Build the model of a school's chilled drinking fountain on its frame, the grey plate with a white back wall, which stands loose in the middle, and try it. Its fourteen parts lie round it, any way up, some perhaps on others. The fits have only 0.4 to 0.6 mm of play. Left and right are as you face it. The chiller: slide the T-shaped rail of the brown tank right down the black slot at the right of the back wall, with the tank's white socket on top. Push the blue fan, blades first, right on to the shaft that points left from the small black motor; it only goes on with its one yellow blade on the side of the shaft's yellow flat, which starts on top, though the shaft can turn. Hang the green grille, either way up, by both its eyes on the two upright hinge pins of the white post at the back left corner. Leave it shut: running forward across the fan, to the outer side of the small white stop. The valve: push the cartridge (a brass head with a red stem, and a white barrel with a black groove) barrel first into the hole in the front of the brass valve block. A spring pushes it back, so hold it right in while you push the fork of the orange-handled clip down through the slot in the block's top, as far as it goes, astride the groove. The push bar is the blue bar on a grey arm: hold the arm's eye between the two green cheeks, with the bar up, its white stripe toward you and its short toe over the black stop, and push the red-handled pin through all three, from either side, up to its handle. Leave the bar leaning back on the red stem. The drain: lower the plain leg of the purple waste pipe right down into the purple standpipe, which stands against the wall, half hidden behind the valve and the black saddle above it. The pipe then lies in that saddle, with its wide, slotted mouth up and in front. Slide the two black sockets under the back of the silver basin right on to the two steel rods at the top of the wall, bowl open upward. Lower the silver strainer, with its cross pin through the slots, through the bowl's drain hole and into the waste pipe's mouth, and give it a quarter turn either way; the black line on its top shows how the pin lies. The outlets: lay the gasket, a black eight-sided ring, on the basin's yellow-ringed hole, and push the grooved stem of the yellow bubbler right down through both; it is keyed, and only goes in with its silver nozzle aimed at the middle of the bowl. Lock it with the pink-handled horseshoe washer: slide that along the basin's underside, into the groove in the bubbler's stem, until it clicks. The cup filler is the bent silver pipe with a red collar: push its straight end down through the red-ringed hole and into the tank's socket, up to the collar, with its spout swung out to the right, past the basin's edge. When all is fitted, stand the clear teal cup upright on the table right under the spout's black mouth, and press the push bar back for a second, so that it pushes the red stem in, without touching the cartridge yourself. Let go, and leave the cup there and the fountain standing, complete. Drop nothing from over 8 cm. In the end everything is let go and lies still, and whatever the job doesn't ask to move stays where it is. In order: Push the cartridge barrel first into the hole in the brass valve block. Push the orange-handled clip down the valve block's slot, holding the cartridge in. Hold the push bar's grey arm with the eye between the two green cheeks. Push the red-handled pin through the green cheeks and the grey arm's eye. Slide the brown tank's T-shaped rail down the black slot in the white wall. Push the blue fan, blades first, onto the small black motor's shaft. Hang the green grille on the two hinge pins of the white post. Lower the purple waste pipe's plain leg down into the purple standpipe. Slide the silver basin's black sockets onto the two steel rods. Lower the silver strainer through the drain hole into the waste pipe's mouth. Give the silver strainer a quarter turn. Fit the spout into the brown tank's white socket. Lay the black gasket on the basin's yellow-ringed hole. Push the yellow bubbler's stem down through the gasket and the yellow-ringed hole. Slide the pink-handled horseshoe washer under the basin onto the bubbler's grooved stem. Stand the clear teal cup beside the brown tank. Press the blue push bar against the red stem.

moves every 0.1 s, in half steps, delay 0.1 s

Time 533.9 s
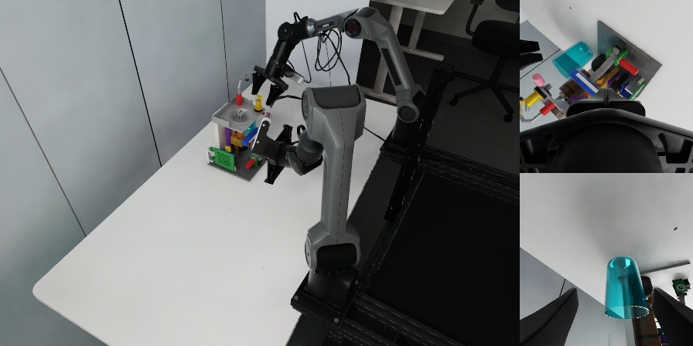C543 R498684542460587470559500419076 L501680466462553576467569435000

L509522567523488503500
L499518570524488505500
L490514573525488504500
L475508564520490502500
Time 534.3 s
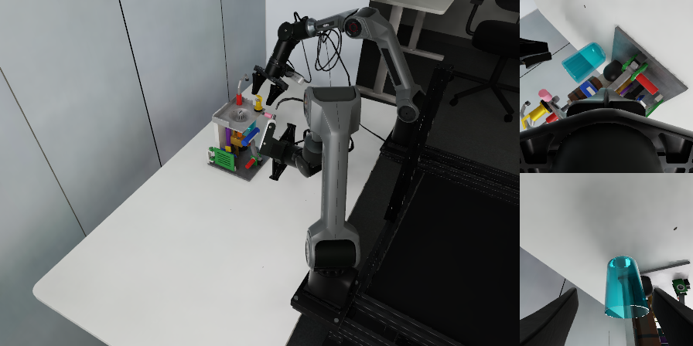C543 R498684542460587470559500419076 L503684478458543580468575442000

L465502551515492503500
L465500532508494502500
L467500519504496502500
L478500510
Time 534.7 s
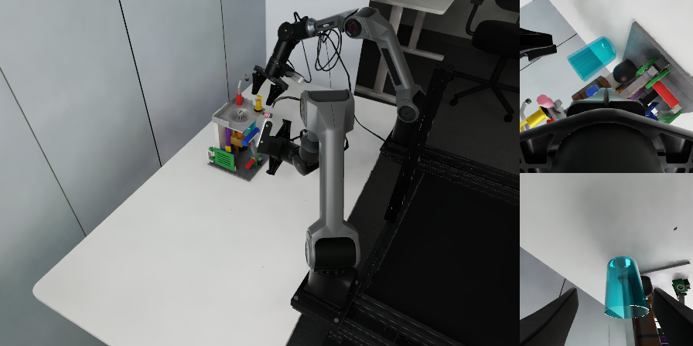C543 R498684542460587470559500419076 L500685486454537581470579447000

L488500507
L493502504
L495504503
L495504503
L495504503
L496502500
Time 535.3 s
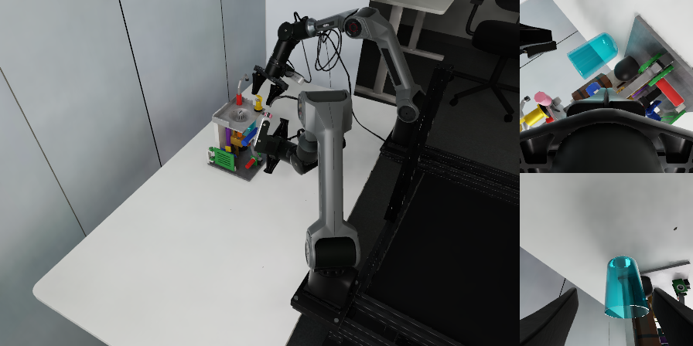C543 R498684542460587470559500419076 L498685487454536581470580448000

hold
hold
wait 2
L488502507
L479500512
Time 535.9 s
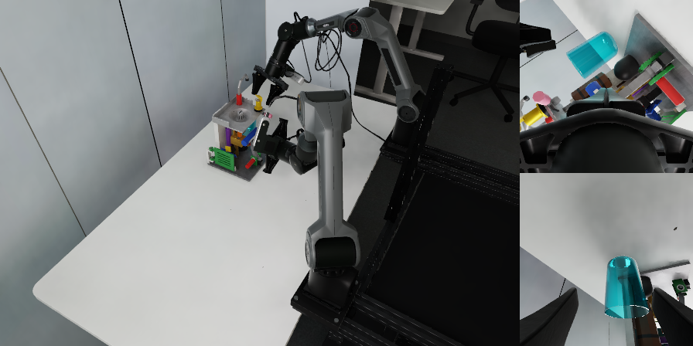C543 R498684542460587470559500419076 L497685487454536581470579447000

L479500512
L481500511
L485502511
L491502508
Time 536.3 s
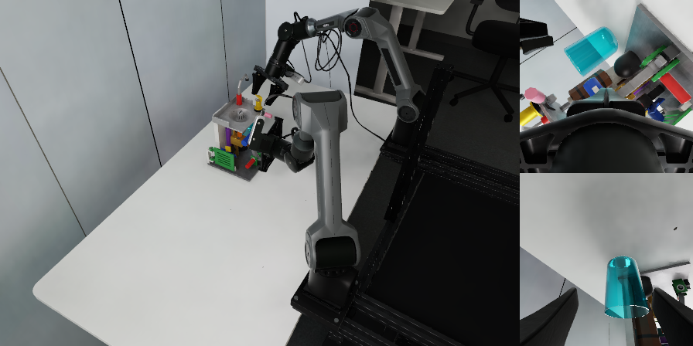C543 R498684542460587470559500419076 L494685489454536581470579447000

L490500506
L488500507
L486500508
L487498505
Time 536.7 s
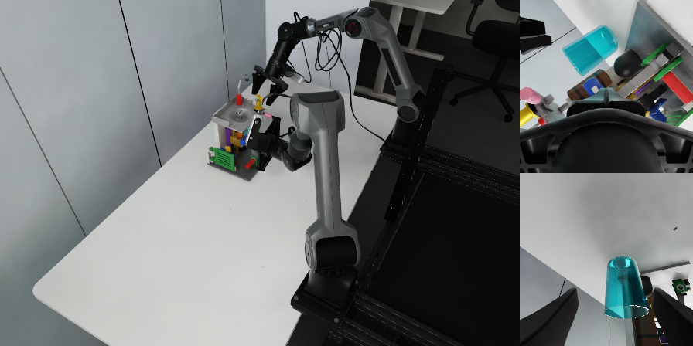C543 R498684542460587470559500419076 L492685490454536581470579447000

L489494502503498501500
L489494502
L488492500
L488492500
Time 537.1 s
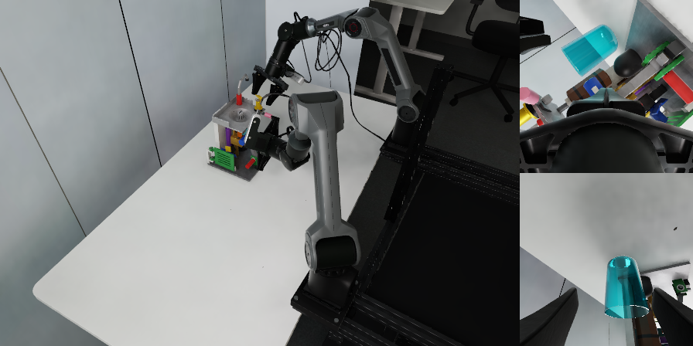C543 R498684542460587470559500419076 L492685490454537581469579447000

L489492502
L491492501
L491492501
L491494501
L491494501
L493494500
L493494500
L493494500
L493494500
L494494501
L494496501
L496496500
L496494500
L496496500
L496496500
L496496500
L496496500
L496496500
L496496500
L496496500
L497496499
L497498499
L496496500
L497496499
L497498499
L510500497
L523502491500500500500
L531502486
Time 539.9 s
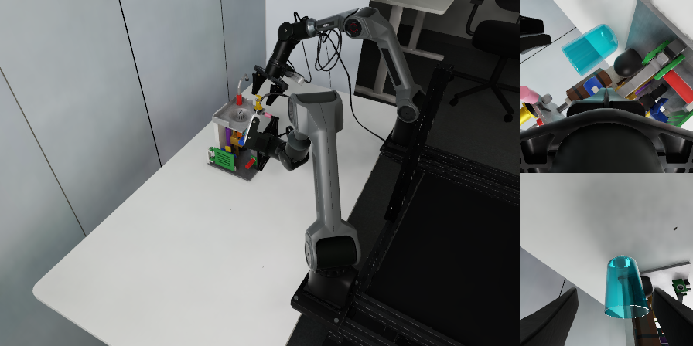C543 R498684542460587470559500419076 L491685490454536581469579447000

L540504481
L558510473495504499514
L574518468492506498512
L574528473489508497509
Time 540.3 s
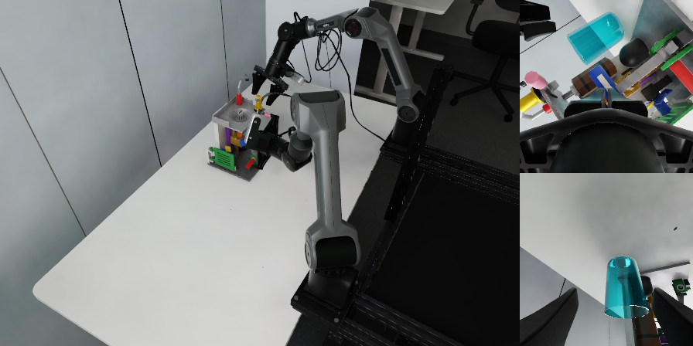C543 R498684542460587470559500419076 L491681488450531581470581450008

L572534472488510495528
L568530474488510495528
L566528475488510495515
L564528479489510497500
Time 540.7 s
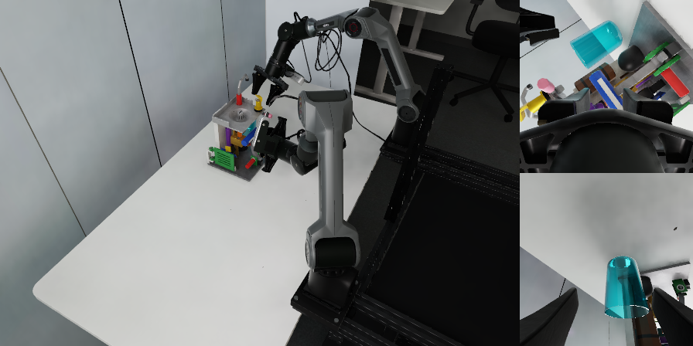C543 R498684542460587470559500419076 L496682485450532581471581450038

L560528479489510497500
L558528480489510497500
L558528480488510495500
L558526480488510495500
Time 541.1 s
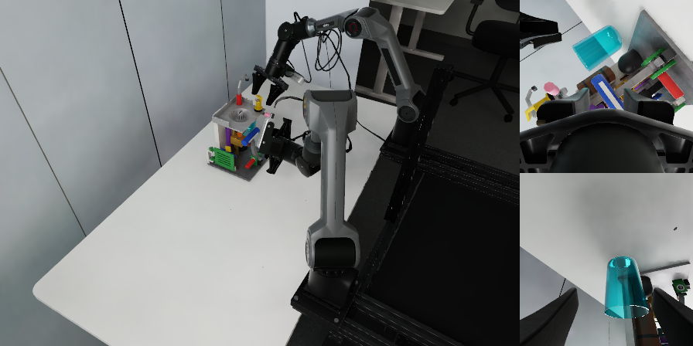C543 R498684542460587470559500419076 L500682484450531581470581450039

L555526479489510497500
L550528482489510497500
L545528485489508497500
L541528487488508495500
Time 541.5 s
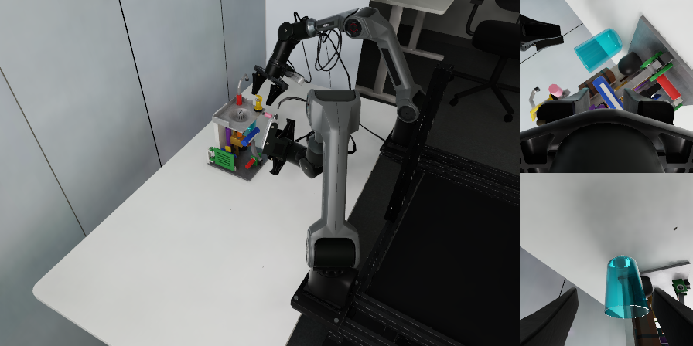C543 R498684542460587470559500419076 L502682483450531581470581450039

L540528488488510495500
L541528490489510497500
L541528490489512497500
L533526490489508497500
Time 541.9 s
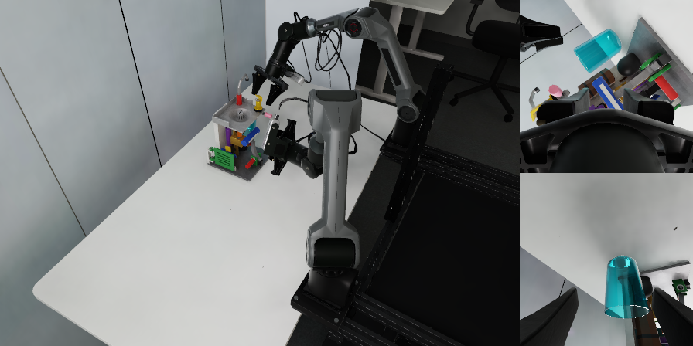C543 R498684542460587470559500419076 L503682482450532581470581450039

L523520491491506496500
L514512496495504499500
L506506499
hold
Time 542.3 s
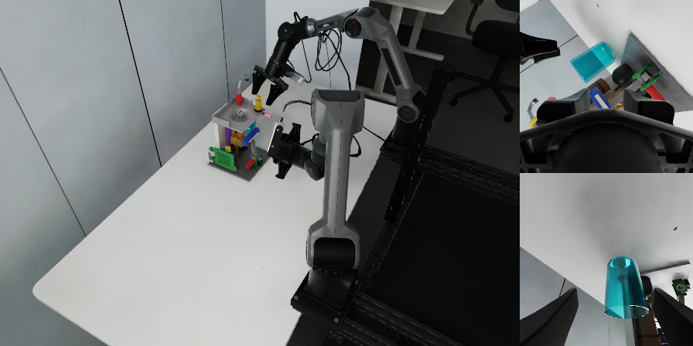C543 R498684542460587470559500419076 L507685481453536581470579447039

hold
hold
hold
hold
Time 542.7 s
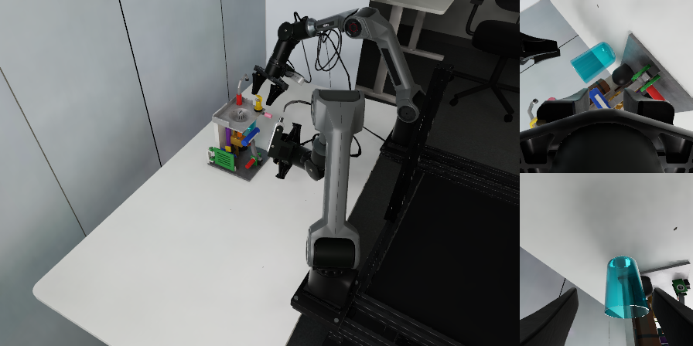C543 R498684542460587470559500419076 L507685481453536581470579447039

hold
hold
hold
hold
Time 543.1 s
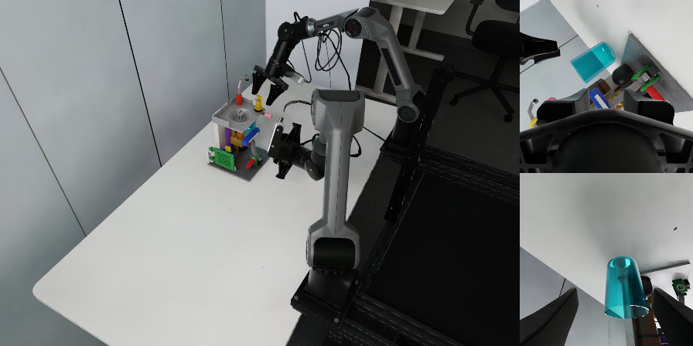C543 R498684542460587470559500419076 L507685481453536581470579447039

hold
hold
hold
hold
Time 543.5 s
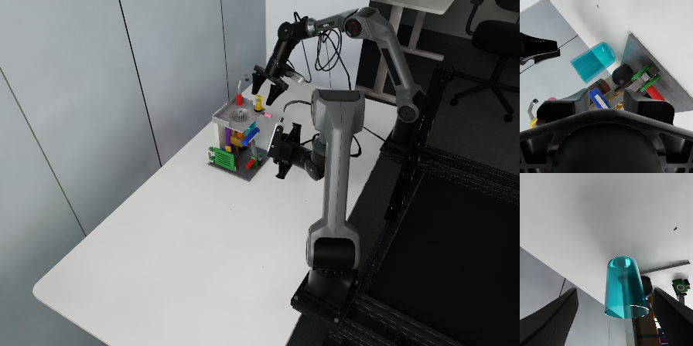C543 R498684542460587470559500419076 L507685481453536581470579447039

done
